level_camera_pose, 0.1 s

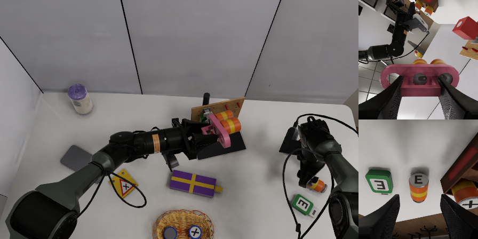R 406 870 264, 32 93 -20, 53 0 85, 60. L 73 687 318, 96 15 23, -27 49 82, 48. Camera 942, -1 89 46, 100 1 0
R601718316532593480553500585060 L518672329596515523473549582048

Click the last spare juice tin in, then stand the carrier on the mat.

R602722315531593480552501585060 L518672329596515523473549582003
